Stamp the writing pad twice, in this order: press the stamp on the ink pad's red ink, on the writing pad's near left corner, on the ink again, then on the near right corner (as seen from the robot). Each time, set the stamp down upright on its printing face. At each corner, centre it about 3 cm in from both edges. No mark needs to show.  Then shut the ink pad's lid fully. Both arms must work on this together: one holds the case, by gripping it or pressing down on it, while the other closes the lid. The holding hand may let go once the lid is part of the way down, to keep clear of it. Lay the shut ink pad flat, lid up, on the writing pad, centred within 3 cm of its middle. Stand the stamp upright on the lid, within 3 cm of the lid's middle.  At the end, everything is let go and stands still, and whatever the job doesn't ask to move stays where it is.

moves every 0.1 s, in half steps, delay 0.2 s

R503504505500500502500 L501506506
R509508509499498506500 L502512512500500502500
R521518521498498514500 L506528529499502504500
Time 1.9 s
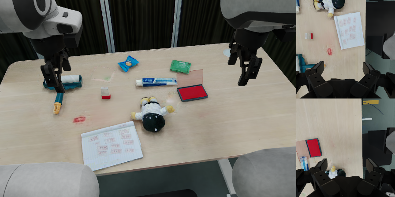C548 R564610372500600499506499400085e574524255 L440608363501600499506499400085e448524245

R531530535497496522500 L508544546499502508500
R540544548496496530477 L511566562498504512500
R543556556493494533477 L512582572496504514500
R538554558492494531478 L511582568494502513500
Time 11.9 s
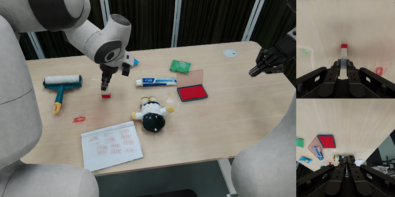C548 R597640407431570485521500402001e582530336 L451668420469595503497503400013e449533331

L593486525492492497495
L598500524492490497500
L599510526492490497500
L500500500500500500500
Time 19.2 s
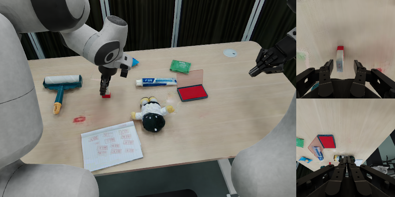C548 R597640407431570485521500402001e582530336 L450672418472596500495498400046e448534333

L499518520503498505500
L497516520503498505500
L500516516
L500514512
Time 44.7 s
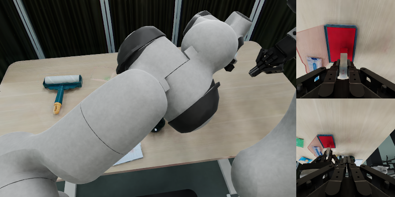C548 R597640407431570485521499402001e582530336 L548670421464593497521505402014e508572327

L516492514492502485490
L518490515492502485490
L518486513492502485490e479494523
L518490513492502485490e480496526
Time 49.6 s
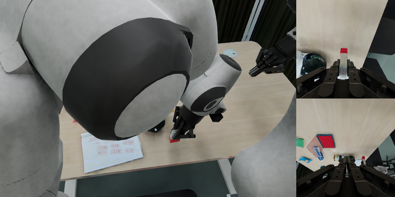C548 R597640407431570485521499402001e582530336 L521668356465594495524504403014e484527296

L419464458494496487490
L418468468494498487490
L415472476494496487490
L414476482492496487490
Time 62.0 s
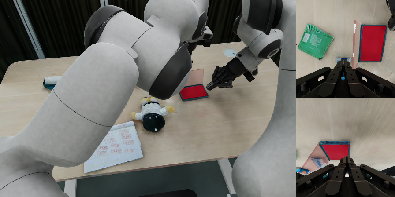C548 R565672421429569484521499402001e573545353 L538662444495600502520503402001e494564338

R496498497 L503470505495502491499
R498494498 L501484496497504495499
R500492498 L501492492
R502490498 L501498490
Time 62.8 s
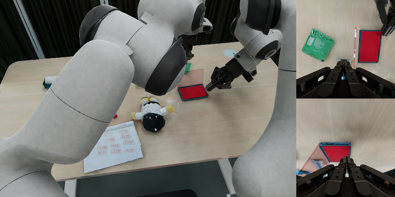C548 R565673421431571485521500402001e572544353 L540657446501600500520500402001e492564340

L495500493
L495502493
L497502495
hold
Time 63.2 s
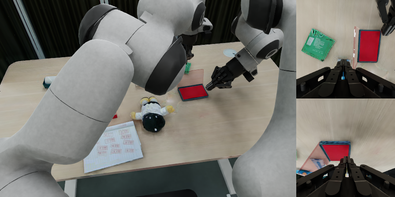C548 R565673421431571485521500402001e572544352 L539657446501600500520499402001e492564340

hold
L497500506
L497500508
L499500508
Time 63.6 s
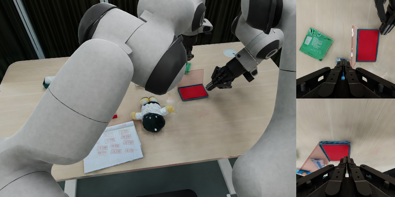C548 R565673421431571485520500402001e572544352 L539657445501600499520499402001e492563339

L499500506
L501502504
L502502502
hold
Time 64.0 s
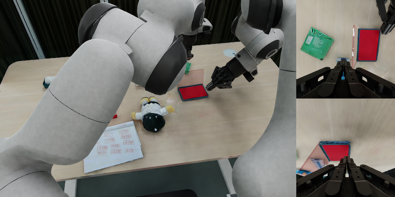C548 R565673421431571485520500402001e572544352 L539657445500600499520499402001e492563339

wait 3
R502506502 L500506502
R502510502 L499510504
R502522502500498500499 L499518504
R504532503 L499528504
R503538505 L501536504
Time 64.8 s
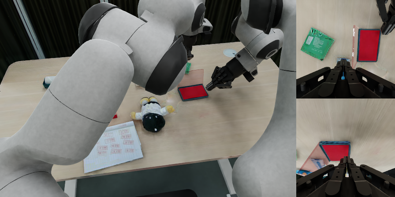C548 R565673421431571485521500402001e572544352 L539657445500600500520500402001e492563339

R503540506 L503542505
R501532510 L505536505
R500526512 L509534505
R498520514 L509530505
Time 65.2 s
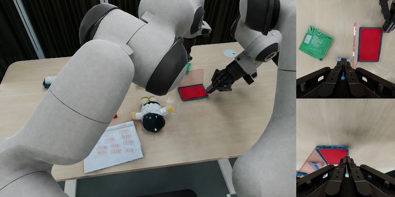C548 R565676419431571485521499402001e572545354 L538660445500600500520500402001e492564339

R498518516 L511528506
R498518516 L511530506
R498520514 L511532506
R498518514 L511528506
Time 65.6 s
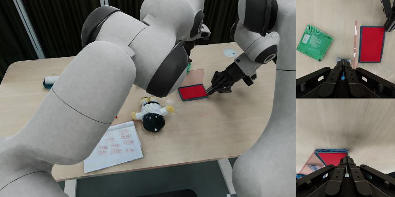C548 R566678419432571484521499402001e572547355 L538663445499600500520500402001e493565340

R496520514 L511522506
R496518514 L511516506
R496516514 L513512506
R496514514 L511510506
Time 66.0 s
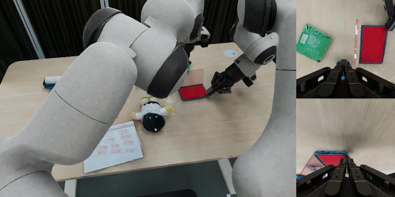C548 R566680419432571484521499402001e572547355 L538666445499600500520501402001e493566340

R496512514 L509506507
R498512512 L507504509
R499510508 L503500510
R499510504 L501500508
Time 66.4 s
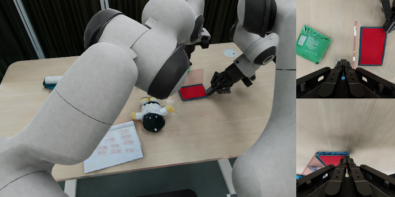C548 R565680420431571485521500402001e573548356 L539667445500600500520500402001e493567340

R500510502 L499498504
R500510500
R500510500 L501498496
R500510500 L501498494
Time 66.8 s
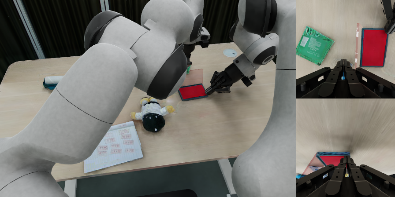C548 R565680421431571485521500402001e573548356 L539667446501600501520501402001e493568341

R500510500 L499500494
R500510500 L499500494
R500510500 L497500495
R500510500 L499498496
R500510500
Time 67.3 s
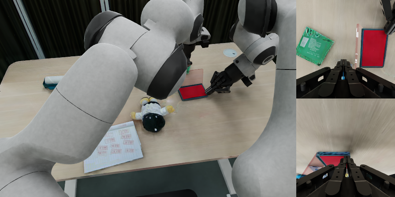C548 R565680421431571485521500402001e573548356 L539667446501600500520500402001e493568341

R500510500
R500510500
R500510500
R500510500 L501498494
R500510500 L502498486
R500510500 L504498470
R500510500 L507500452
R500510500 L507500436
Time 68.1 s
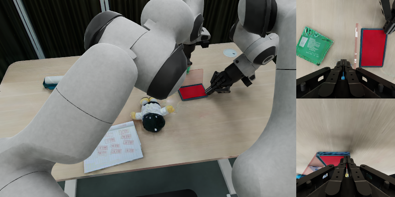C548 R565680421431571485521500402001e573548356 L539667446500600500520500402001e493568341

R500510500 L504498426
R500510500 L503500424
R500510500 L498502425
R500510500 L495506433502494498499
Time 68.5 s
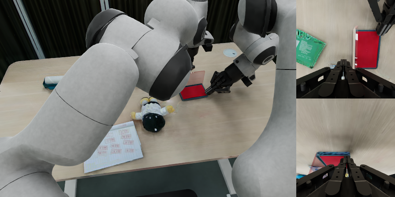C548 R565680421431571485521500402001e573548356 L542668440500600499518499402001e495565338

R500510500 L492510438502492498499
R500510500 L491512446502492500499
R500510500 L493514451504492501499
R500510500 L494512455504492501499
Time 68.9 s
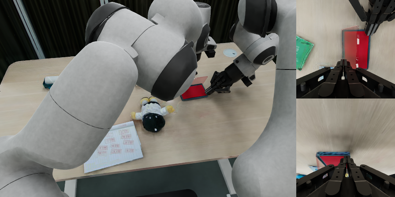C548 R565680421431571485521500402001e573548356 L544670433500600498518498402001e496561334

R500510500 L496512459504492499499
R502504500 L495510463504494499499
R502496500 L495506467504494499499
R512490502 L494504469504494499499
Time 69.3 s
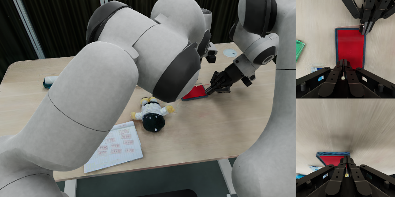C548 R565680421431571485521500402001e573548356 L544674428500600498518498402001e497560332

R522482503 L496504471502494498499
R542462500500498500514 L496506469502494498499
R561442496498498500509 L496510469502494498499
R556440490498496500509 L498508471502494498499
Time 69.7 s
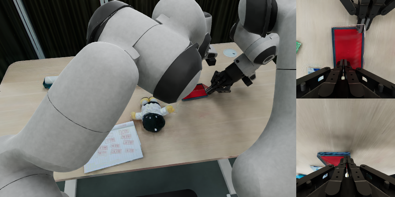C548 R566680422431571486521501402001e574548356 L544675427500600499518499402001e497559332

R556422476496496501522 L498510471502494498499
R554408463496494499525 L498510473504494499499
R553396453494494499524 L499510476504494499499
R541408455494494499511 L499506478504494499499
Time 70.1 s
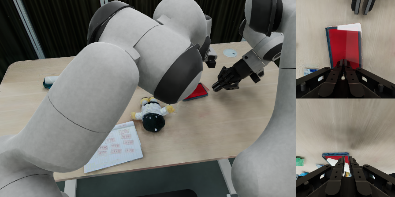C548 R574675424430571488519502402017e577547355 L544677425500600498519498402001e498559331

R537406449494496499529 L499506480504494499499
R535408440492498499530 L499506482504494499499
R531410436492498499530 L498506484504494499499
R527414435492498499522 L498506484504494499499
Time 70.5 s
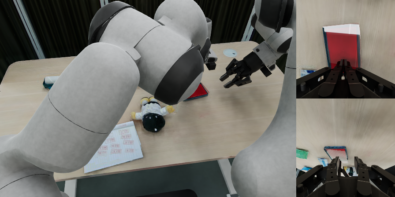C548 R581666422430571488521504402039e579543351 L544678424500600498519498402001e498559331

R523420439492500499529 L498506484504494499499
R518430442490500499520 L498508486504494499499
R514438445490500499519 L498508486504494499499
R509446447490498499506 L498506488504494499499
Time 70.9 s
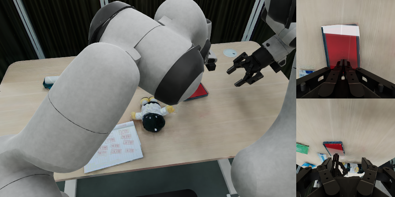C548 R586657419430571488520504402072e580539346 L544679424500600498519498402001e498559331

R507452449490498499500 L500506488504494499499
R507454450490498499500 L500506488504494499499
R507456452490498499500 L499506490504494499499
R507458452490498499500 L499506490504494499499
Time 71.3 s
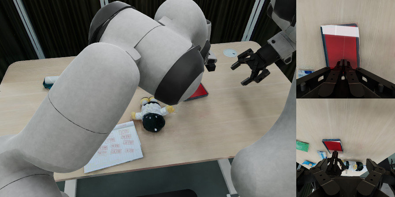C548 R588653417430571488520504402085e581536344 L544680423500600498519498402001e498559331

R502462454490498499500 L497508490
R500466456492500499500 L498510488
R498468457492500499500 L498510488
R498470457490498499500 L498510488
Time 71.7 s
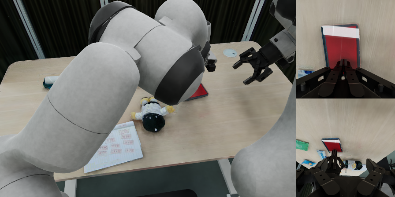C548 R590651417431571488521504402085e581535343 L544680423501600500520500402001e498559330

R498472459492498499500 L498510488
R499472462492498499500 L498510488
R498472467494500499500 L498510488
R497476477 L498510488
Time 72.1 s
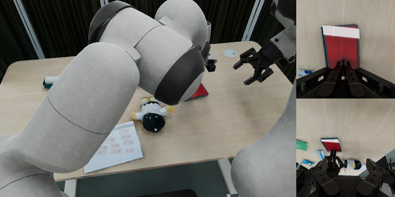C548 R590651415431571487521502402085e581534342 L544680423501600500520500402001e498559330

R498484488 L498510488
R497494495 L498510488
R498504502 L498510488
R497510504 L498510488
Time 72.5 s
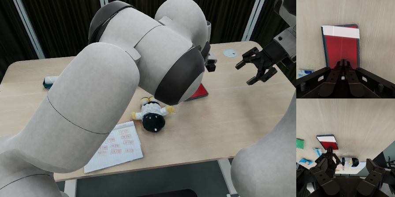C548 R590647411431571486520501402085e581532338 L544680423501600500520500402001e498559330

R499510506 L498510488
R503510506 L498510488
R505510507 L498510488
R507510507 L498510488
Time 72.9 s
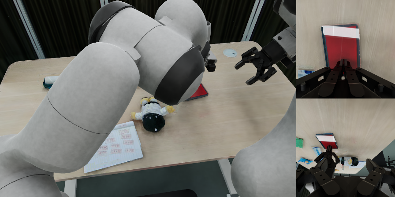C548 R588646410431570485521500402085e581531338 L544680423501600500520500402001e498559330

R507510507 L498510488
R505508507 L498510488
R505506509 L498510488
R503504508 L498510488
R503502508 L498510488
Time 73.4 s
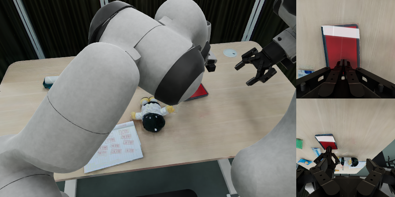C548 R589647410431570485521500402085e581532338 L544680423501600500520500402001e498559330

R501500506 L498510488
L498510488
L498510488
L498510488
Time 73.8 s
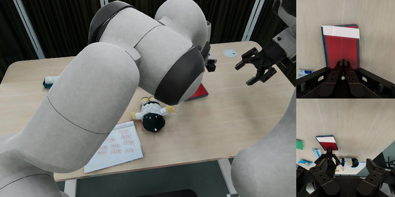C548 R590648411431571485521500402085e581532339 L544680423501600500520500402001e498559330

L498510488
L497502494
L498492500
L498490500500498500540
L500488500500498500540
L510486503500496500540
L519484507500494500540
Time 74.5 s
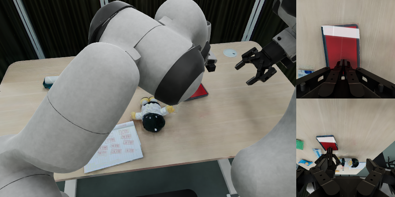C548 R590648411431571485521500402085e581532339 L544680423501600500520500402008e498559330

L535486511500490500540
L544488514500490502540
L543494512498490502535
L540504516497492504524
